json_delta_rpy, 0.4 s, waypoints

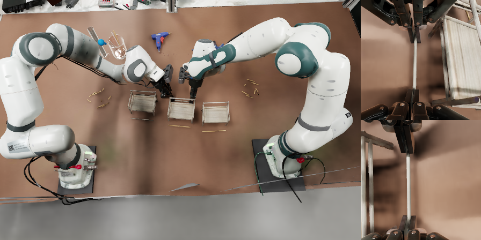R 292 -77 19, -45 16 -88, 87 -14 -47, 5. L 310 30 22, -42 -51 -75, -90 15 41, 4. Camera -224 12 1145, 34 -2 -94, -5 -100 0

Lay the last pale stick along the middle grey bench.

{"right": {"position": {"x": 11.3, "y": -8.1, "z": 27.4}, "rotation": {"roll": -0.2, "pitch": -0.8, "yaw": -0.1}, "grip": 0.21}, "left": {"position": {"x": 12.9, "y": 2.5, "z": 26.1}, "rotation": {"roll": 0.5, "pitch": -0.9, "yaw": 0.0}, "grip": 0.21}}
